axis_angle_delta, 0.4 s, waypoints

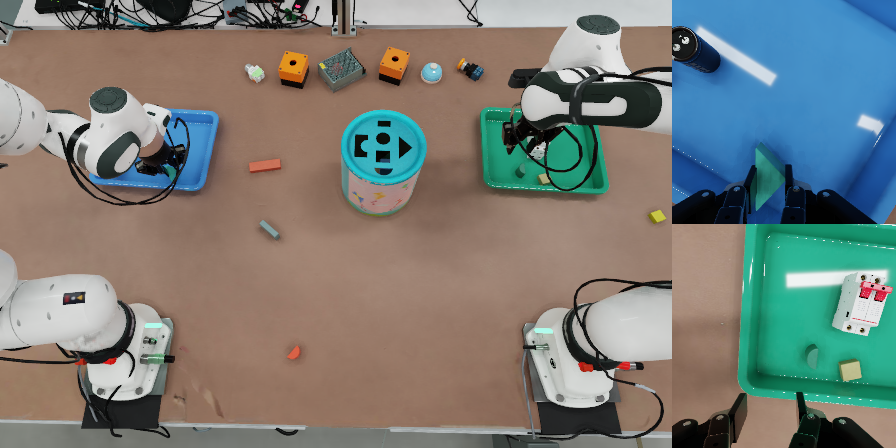R 445 -433 144, -8 -1 -100, 5 -100 1, 47. L 441 491 35, 10 5 -99, 45 -90 0, 27. Camera -98 3 1024, 36 2 -93, 1 -100 -2

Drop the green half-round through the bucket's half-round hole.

right position: 0.3 -3.6 -2.5; rotation: 0.12 -0.76 -0.64 5.1; gripper: 4.8
left position: 0.9 0.0 2.5; gripper: 0.0
